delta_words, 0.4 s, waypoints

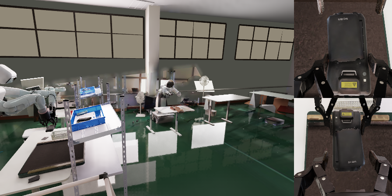R -1031 616 1480, -20 83 52, 93 0 36, 75. L -1053 665 1537, 23 78 -59, -93 -1 -38, 70. Camera 938, 0 21 98, 100 0 0

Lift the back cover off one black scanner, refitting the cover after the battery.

R left 1 down 17 away 5 tipnear 1 open 8 L right 0 close 25
